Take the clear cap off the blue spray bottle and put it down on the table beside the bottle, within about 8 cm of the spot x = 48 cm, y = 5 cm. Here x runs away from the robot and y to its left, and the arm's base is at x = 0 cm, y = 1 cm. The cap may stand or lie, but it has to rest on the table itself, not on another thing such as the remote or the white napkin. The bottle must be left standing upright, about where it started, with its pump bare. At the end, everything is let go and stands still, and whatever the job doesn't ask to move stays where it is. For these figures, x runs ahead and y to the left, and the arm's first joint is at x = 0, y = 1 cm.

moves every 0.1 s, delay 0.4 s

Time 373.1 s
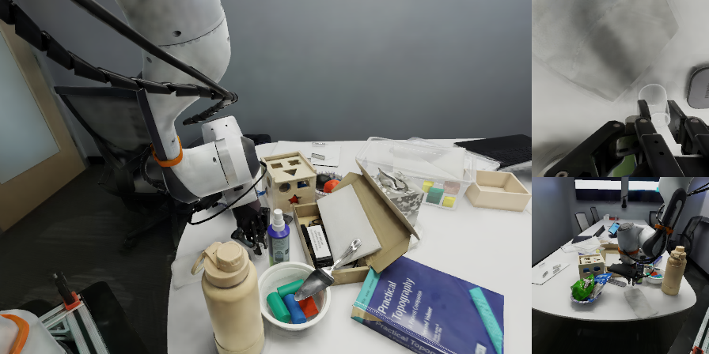C533 R491639377521596485557500582023e458483319

R499500499500500500519
R499499499500500500519
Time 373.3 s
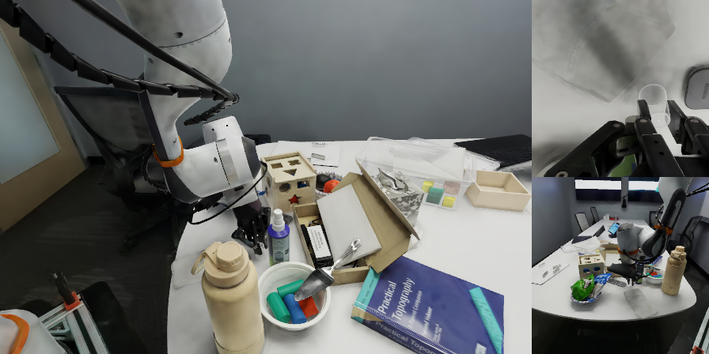C533 R491639377522596485557500582023e459483319

R499500499500500500519
R500499499500500500511
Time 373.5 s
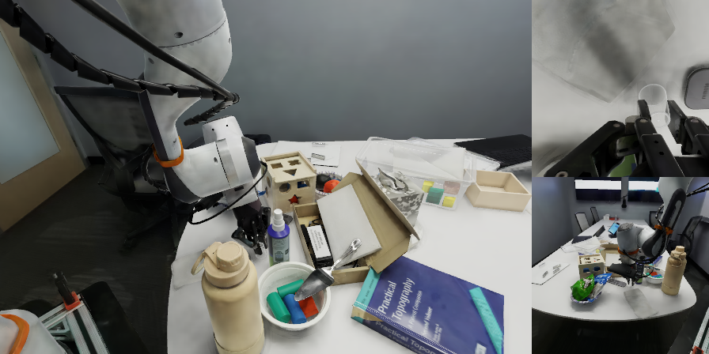C533 R491639377522596485557500582023e459483319

R499492500
R498485501
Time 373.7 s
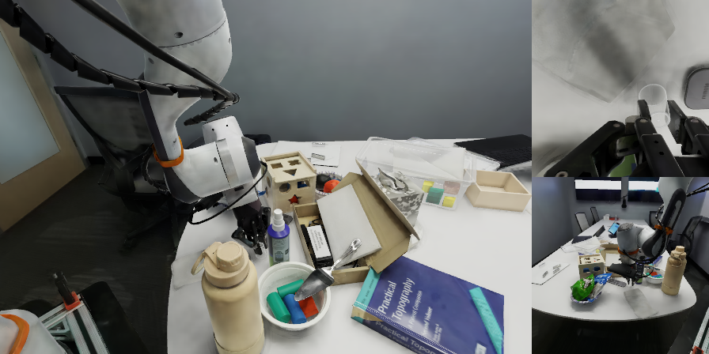C533 R491639377522596485557500582030e459483319

R494467503
R490450506
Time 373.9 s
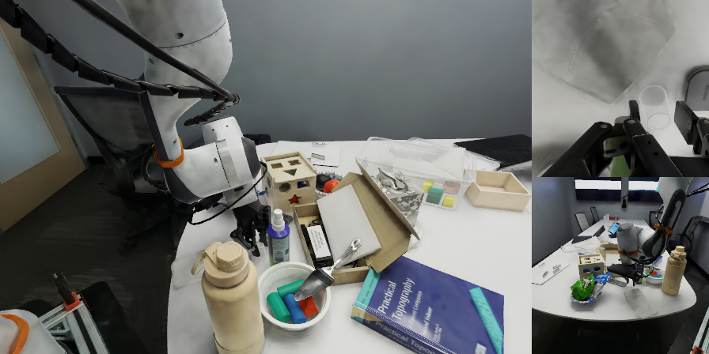C533 R490639377521597485557500582042e459483319

R486430505
R484418500497498499500
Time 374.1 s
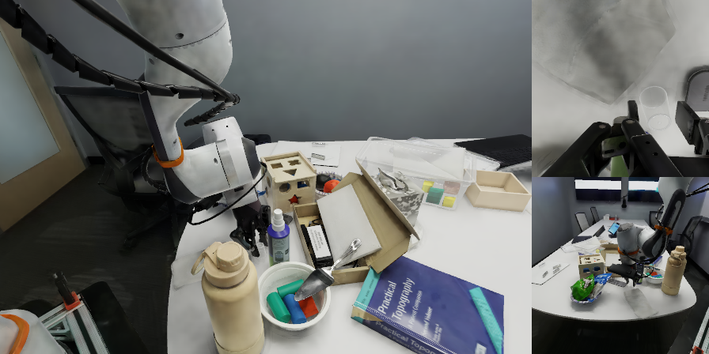C533 R490639377521597485557500582041e459483319

R483414495497498499500
R483416491496498499500
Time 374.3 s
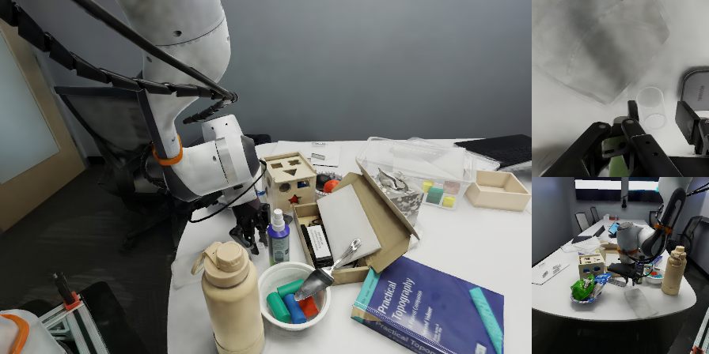C533 R489635380520597487558499582041e456481318

R487440485496498499500
R491464482496498499500
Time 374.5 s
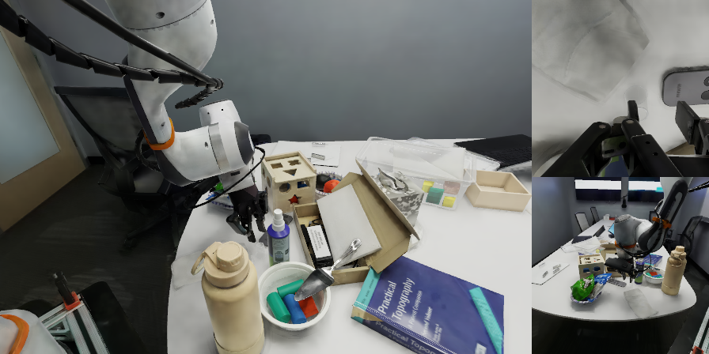C533 R487626384520597488558498581041e451477315

R494485480496499500500
R495497481496499502500
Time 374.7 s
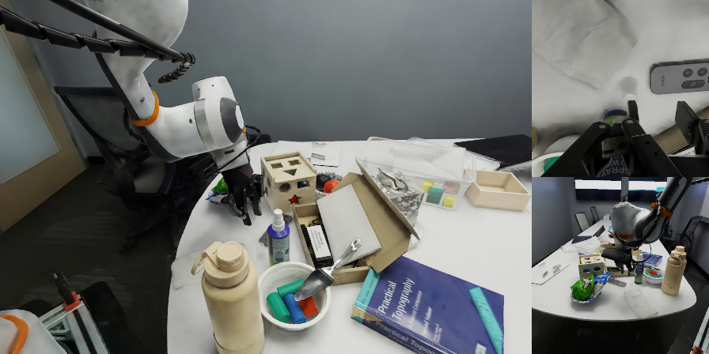C533 R485614387520597488558498582041e442473311

R495500484496499502500
R496498486496499502500
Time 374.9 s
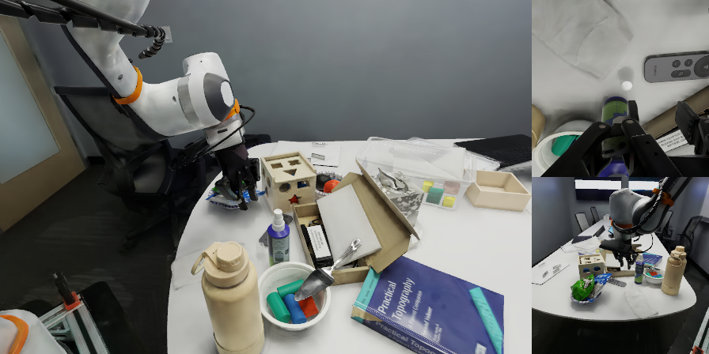C533 R484605387523597488557497582041e436470307

R497497489497499501500
R498495493
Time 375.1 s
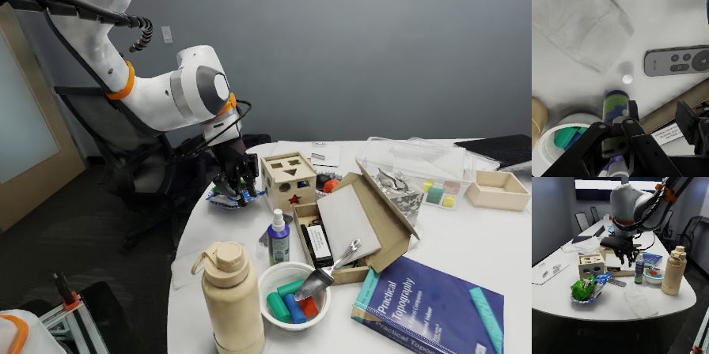C533 R484605385523597488557497582041e435469306

R498495496
R499497498
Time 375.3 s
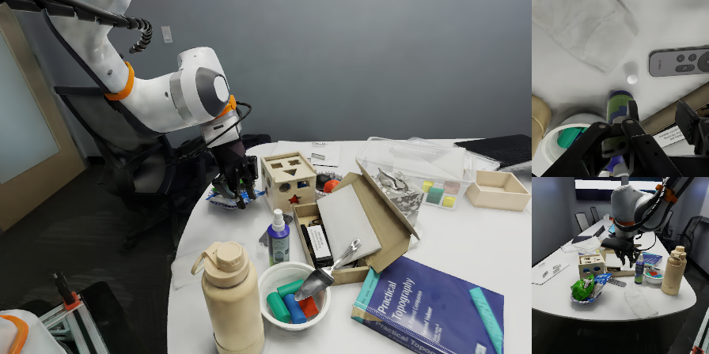C533 R484606384522597486557499582041e434469306

hold
hold
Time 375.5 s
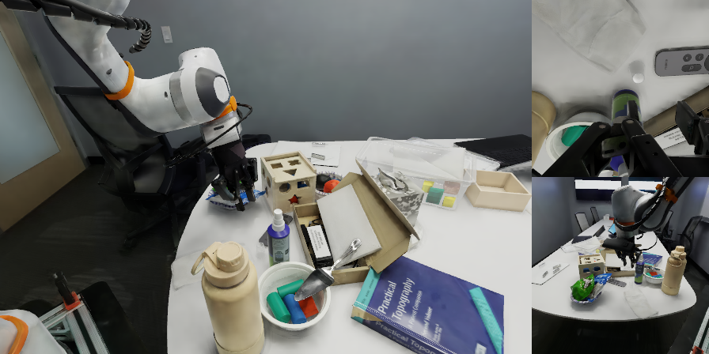C533 R483606382521597485557500582041e434469306

hold
hold
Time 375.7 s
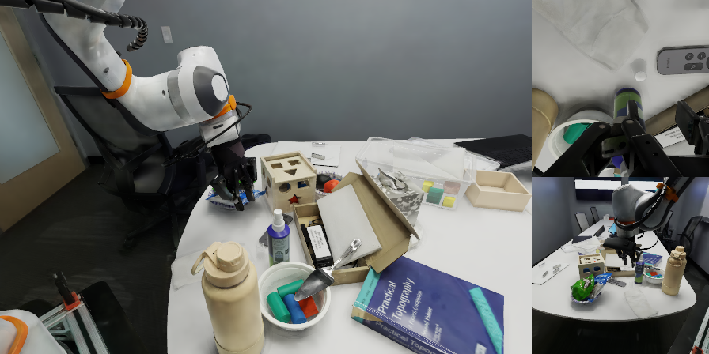C533 R483605382521596485556500583041e433469305

hold
hold
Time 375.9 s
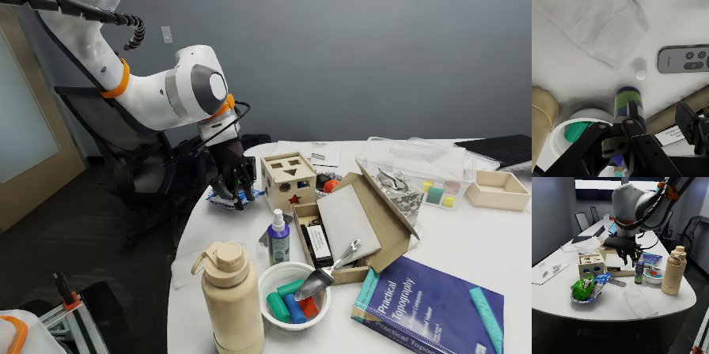C533 R483604382522596485556500583041e432469305

R500501502
R500501502
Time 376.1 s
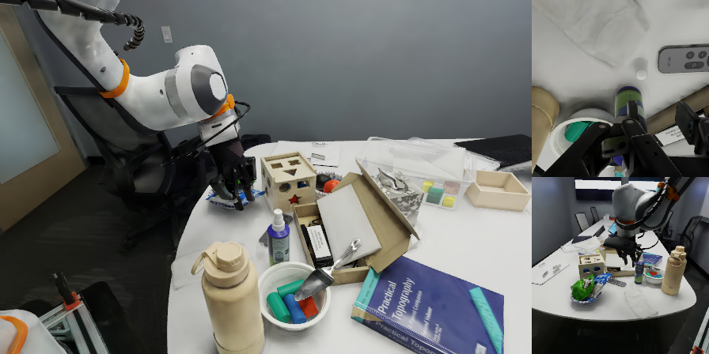C533 R483604382522596485556500583041e432469305

R500501502
R500501502
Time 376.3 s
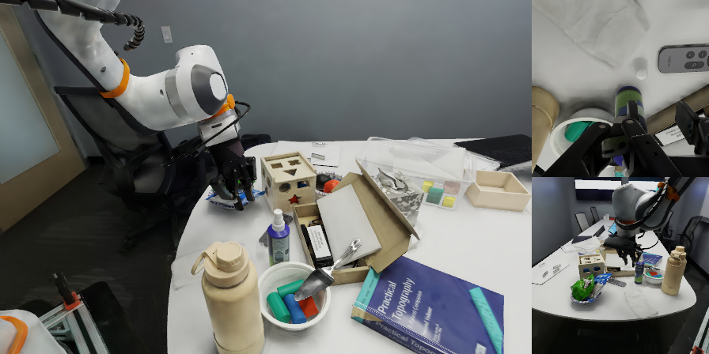C533 R483604382522596485556500583041e432469305

R500501502
R500501502
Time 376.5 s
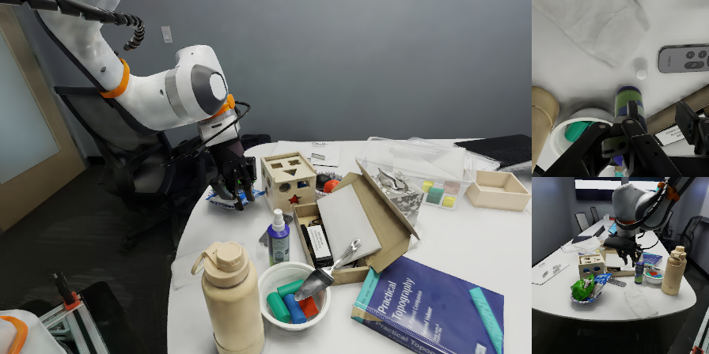C533 R483604382522596485556500583041e432469305

R500501502
R500501502
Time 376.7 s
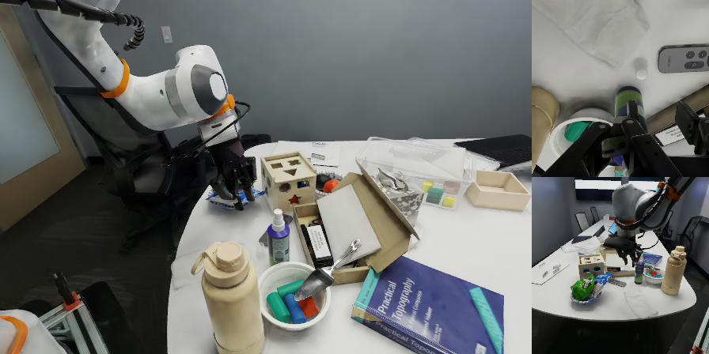C533 R483604382522596485556500583041e432469305

R500501502
R500501502
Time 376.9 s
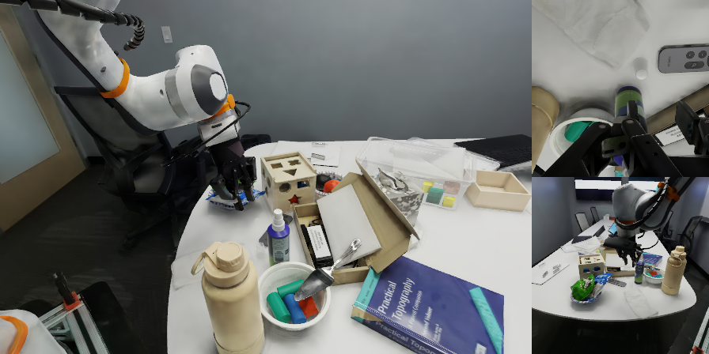C533 R483604382522596485556500583041e432469305

hold
R501500502
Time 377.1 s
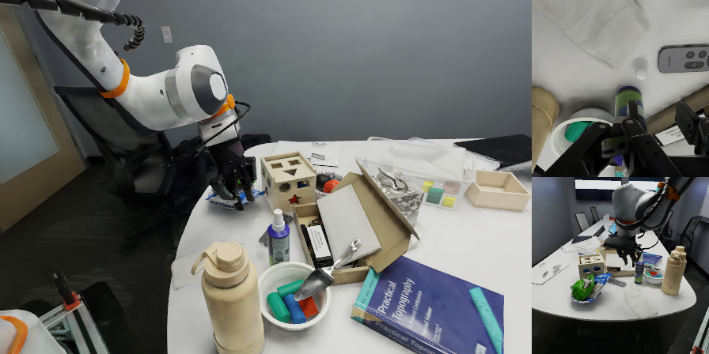C533 R483604382522596485556500583041e432469305

R501500502
R501500502
done
